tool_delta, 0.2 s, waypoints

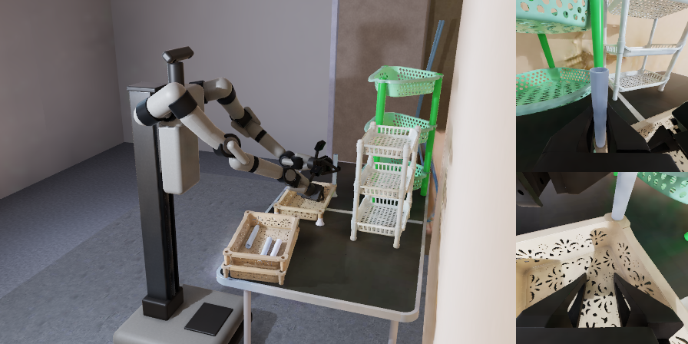R 257 824 1949, 50 61 61, 78 -2 -63, 42. L 339 715 1994, 78 0 -62, -62 0 -78, 15. Camera 842, 0 34 94, 100 0 0

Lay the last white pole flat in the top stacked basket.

R484500500500496500499 L503500500500500500485
